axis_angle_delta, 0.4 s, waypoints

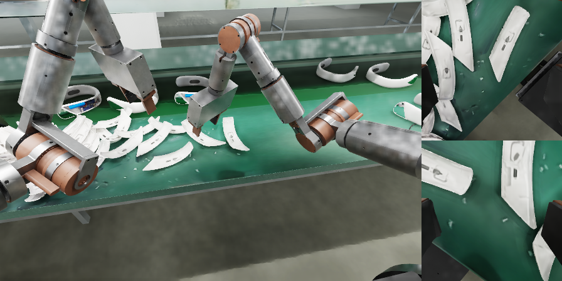R 644 -86 129, 22 17 -96, 60 -80 -1, 72. L 635 88 240, 13 -14 -98, -76 -65 -1, 72. Base. Head -10 43. Camera 149 -15 532, 72 -13 -68, -18 -98 0

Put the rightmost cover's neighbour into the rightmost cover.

right position: 0.0 0.0 0.0
left rotation: 0.76 -0.53 0.36 0.1
base: 2.1 0.1 0.2
